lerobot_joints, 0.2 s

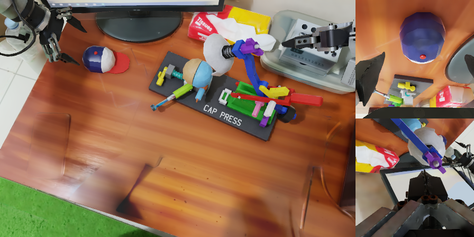R joints 73 70 -133 72 -49 30 54, 593 -79 317, 8 68 -73, -64 60 48, 0. L joints -24 -38 78 -48 137 6 -69, 578 382 68, 11 -50 -86, 98 19 1, 91. Camera 240 4 842, 29 10 -95, 32 -95 0
{"right_j1.pos": 72.6, "right_j2.pos": 70.1, "right_j3.pos": -133.5, "right_j4.pos": 72.2, "right_j5.pos": -49.0, "right_j6.pos": 30.4, "right_j7.pos": 54.0, "right_grip.pos": 0, "left_j1.pos": -24.4, "left_j2.pos": -37.6, "left_j3.pos": 77.9, "left_j4.pos": -47.6, "left_j5.pos": 137.2, "left_j6.pos": 6.1, "left_j7.pos": -68.5, "left_grip.pos": 99}

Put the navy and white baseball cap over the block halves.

{"right_j1.pos": 72.6, "right_j2.pos": 70.1, "right_j3.pos": -133.5, "right_j4.pos": 72.2, "right_j5.pos": -49.0, "right_j6.pos": 30.4, "right_j7.pos": 54.0, "right_grip.pos": 0, "left_j1.pos": -24.3, "left_j2.pos": -38.3, "left_j3.pos": 77.9, "left_j4.pos": -46.2, "left_j5.pos": 137.2, "left_j6.pos": 6.7, "left_j7.pos": -69.1, "left_grip.pos": 100}
